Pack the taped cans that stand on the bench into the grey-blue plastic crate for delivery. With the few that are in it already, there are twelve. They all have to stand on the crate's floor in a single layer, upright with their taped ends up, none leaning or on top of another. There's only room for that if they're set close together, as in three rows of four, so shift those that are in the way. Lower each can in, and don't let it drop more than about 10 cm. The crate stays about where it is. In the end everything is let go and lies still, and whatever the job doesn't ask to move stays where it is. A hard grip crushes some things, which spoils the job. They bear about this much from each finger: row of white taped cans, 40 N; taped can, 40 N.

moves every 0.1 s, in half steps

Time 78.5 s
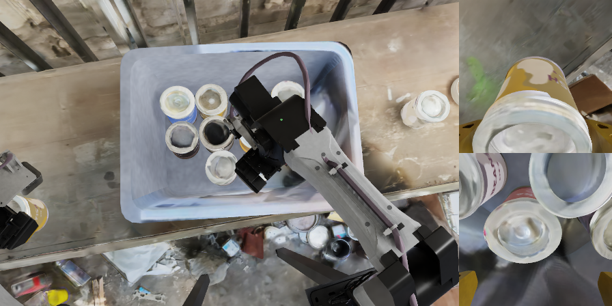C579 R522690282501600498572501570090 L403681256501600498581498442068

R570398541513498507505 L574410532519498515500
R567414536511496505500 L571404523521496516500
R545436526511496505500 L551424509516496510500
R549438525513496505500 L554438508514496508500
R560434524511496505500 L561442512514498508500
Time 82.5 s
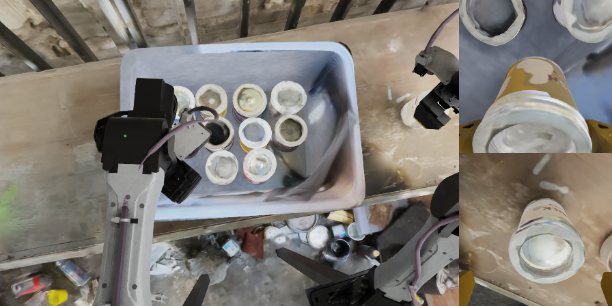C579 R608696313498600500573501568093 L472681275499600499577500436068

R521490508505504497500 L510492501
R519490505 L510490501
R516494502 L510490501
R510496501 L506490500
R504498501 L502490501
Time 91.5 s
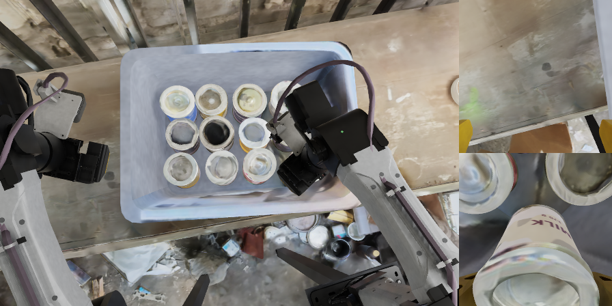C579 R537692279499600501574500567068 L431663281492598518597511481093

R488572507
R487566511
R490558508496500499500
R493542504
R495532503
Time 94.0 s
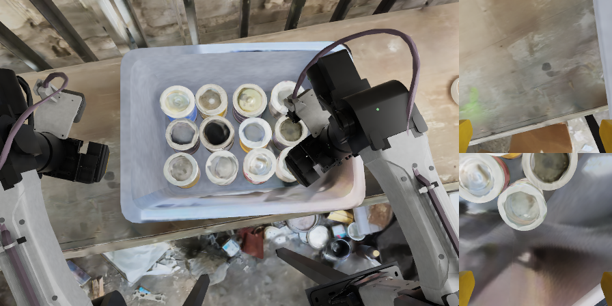C579 R543673282498600501581501559093 L431663281492598518597511481094

R586444510514508504500
R562456508512502501500
R564460509512502501500
R574464509513502499500
R591464509513506499500
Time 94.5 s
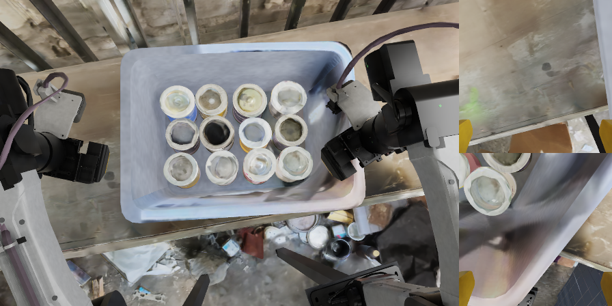C579 R558669284498600504585500553093 L431663281492598518597511481094

R567466505513500499500
R563468504513498499500
R563470506511498497500
R567470505511500497500
R559470505509500496500
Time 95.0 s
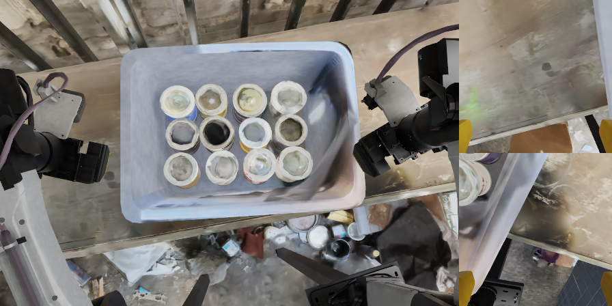C579 R570667285499600507587498549093 L431663281492598518597511481094

R549472503509498496500
R534476503509498498500
R531480502507498498500
R529482501
R531482502
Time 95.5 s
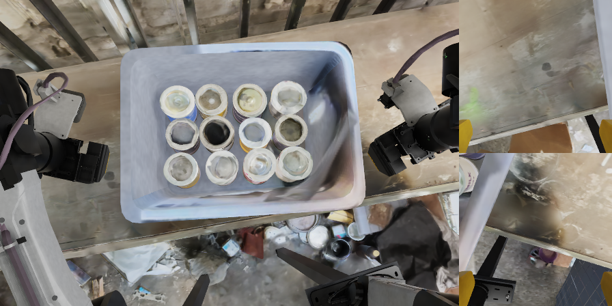C579 R576666286499600508587497549093 L431663281492598518597511481094

R528482503
R528482503
R528484505503500497500
R526486505
R520488503
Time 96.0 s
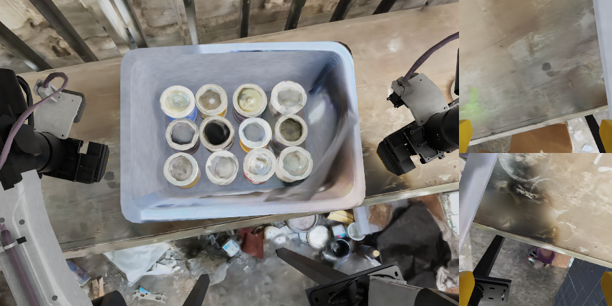C579 R579665286500600510587495549093 L431663281492598518597511481094

R516490502
R514490502
R514490502
R514490502
R510492503
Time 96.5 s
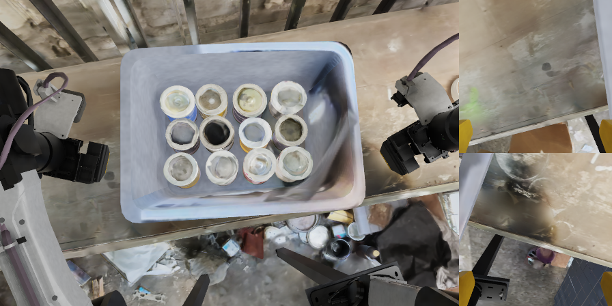C579 R580664286500599510587495549093 L431663281492598518597511481094

R506496502
hold
hold
hold
hold
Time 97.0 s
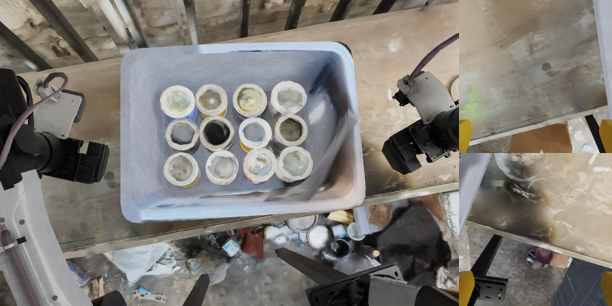C579 R580664286500599510587495549093 L431663281492598518597511481094

hold
hold
hold
hold
hold
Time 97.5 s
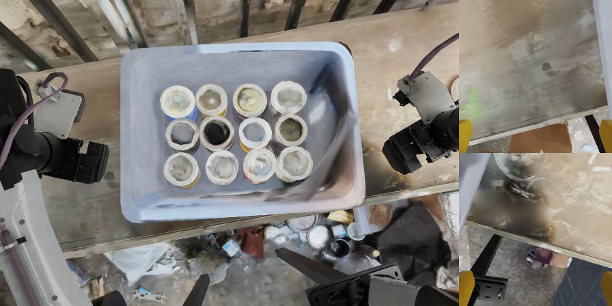C579 R580664286500599510587495549093 L431663281492598518597511481094

hold
hold
hold
hold
hold
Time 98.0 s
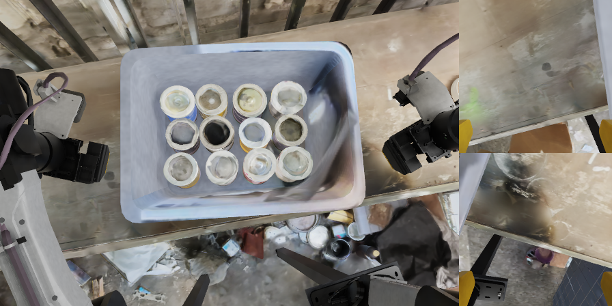C579 R580664286500599510587495549093 L431663281492598518597511481094

done
